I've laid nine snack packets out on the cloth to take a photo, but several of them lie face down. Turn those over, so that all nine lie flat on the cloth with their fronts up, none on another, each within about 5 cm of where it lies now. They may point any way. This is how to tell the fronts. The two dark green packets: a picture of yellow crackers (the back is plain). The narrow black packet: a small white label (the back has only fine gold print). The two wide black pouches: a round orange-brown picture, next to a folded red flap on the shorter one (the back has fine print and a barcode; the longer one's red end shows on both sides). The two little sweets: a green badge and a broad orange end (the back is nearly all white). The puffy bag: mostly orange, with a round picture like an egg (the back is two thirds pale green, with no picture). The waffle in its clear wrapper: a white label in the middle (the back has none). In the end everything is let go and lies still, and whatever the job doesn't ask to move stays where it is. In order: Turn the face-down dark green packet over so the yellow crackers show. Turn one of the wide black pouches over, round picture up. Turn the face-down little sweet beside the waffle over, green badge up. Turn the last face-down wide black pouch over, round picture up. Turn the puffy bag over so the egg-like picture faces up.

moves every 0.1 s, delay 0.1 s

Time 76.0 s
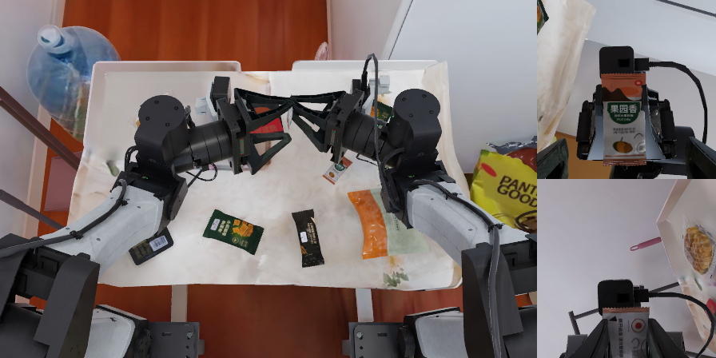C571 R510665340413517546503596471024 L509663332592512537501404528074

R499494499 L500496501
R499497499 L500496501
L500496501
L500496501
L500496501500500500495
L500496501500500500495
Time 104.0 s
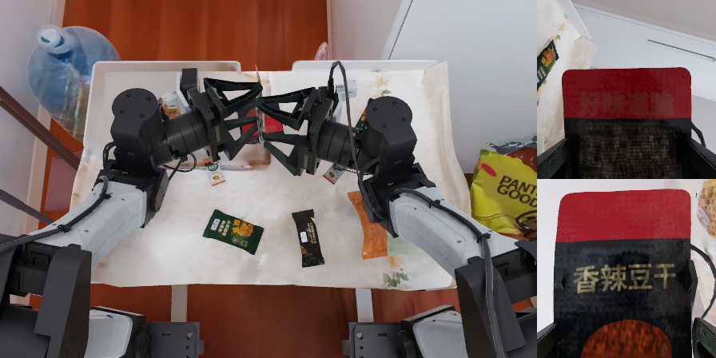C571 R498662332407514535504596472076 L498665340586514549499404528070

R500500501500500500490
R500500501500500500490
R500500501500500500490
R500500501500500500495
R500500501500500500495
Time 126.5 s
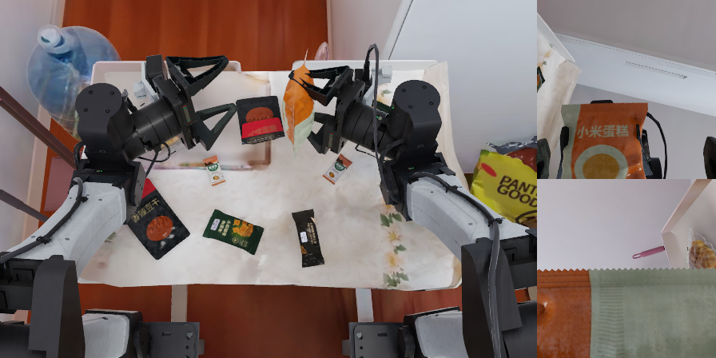C571 R510663343414517549504596474083 L487659345581509558494403524097

R493498497500497502500 L512505496
R495500497499498501500 L510506496498502500500
R496502497 L510508497497502500500
R496503497499498501500 L510508496497502500500
R497504497 L511509496497502500500
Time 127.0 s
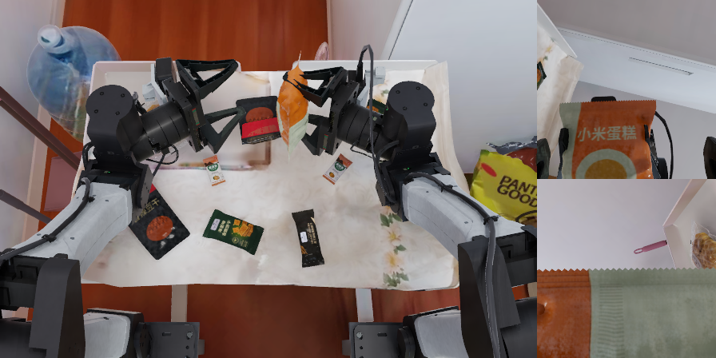C571 R508663343413516547503596473083 L490660344582510556495403525097

R498503498 L509507496497502500500
R498502498 L507505497
L505502497
L505502497
L505502497
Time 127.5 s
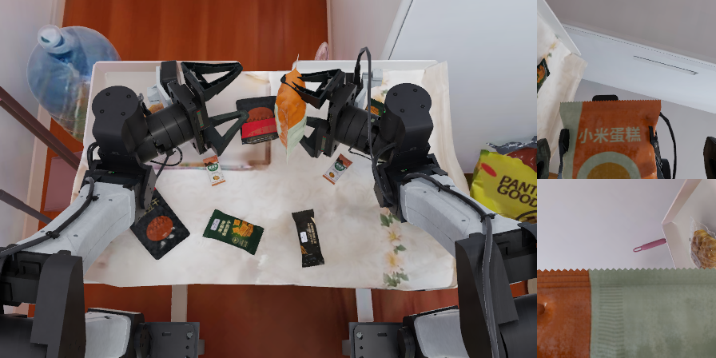C571 R508664342413516546502596472083 L492662344582511555495404526097

L505502497
L505502497
L504502498
L503502499
L501502499
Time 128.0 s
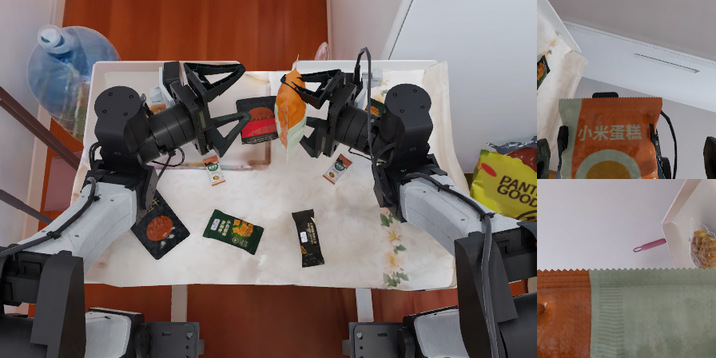C571 R508664342413516546502596472083 L493662343583511555495404527097

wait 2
L514501492500504500500
L526501486500508500500
L525501486500508500500
L521500487500507500500
L518500488500506500500
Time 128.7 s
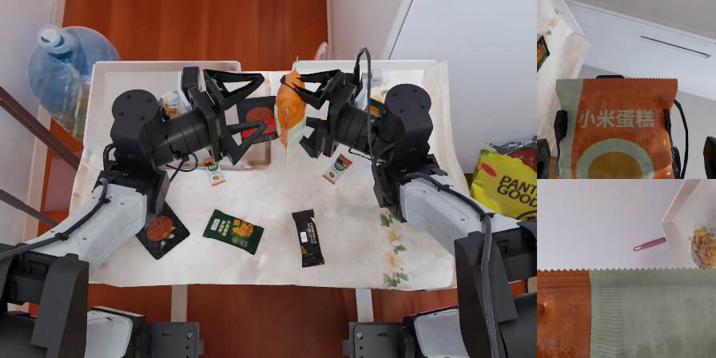C571 R507664342413516546502596472083 L500662339587512548498404528097

L518499488500506500500
L515499489500505500500
L510499492500504500500
L508499494500503500500
L507499494500503500500
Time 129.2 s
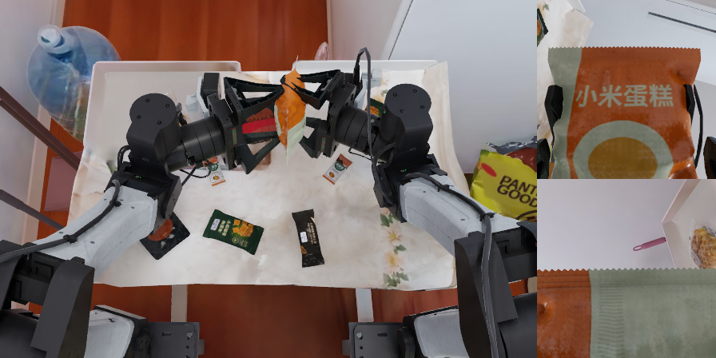C571 R507664342412515546502596472083 L506662335590512542500404528097

L508498494501503500500
L508498494501503500500
L508498494501503500500
L506498495
L504498497
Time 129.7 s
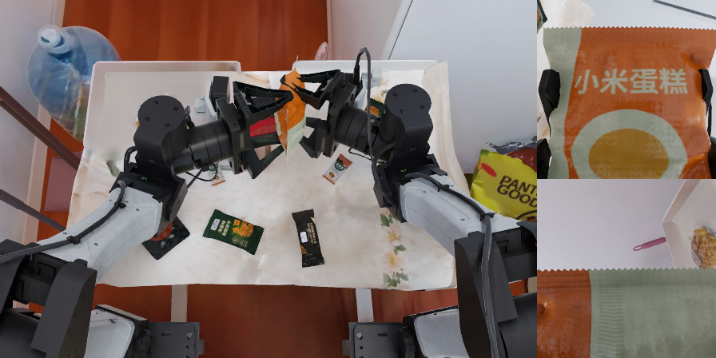C571 R507664342412515546502596472083 L509663332592512538501404528097

L502498498
L501498499
L501498499
L500498499
L500498499
L500498499
L500498499
L500498499
L500497500
L500498500
L500497500
L500497500
L500497500501501500495
L500497500501501500495
L500497500501500499490
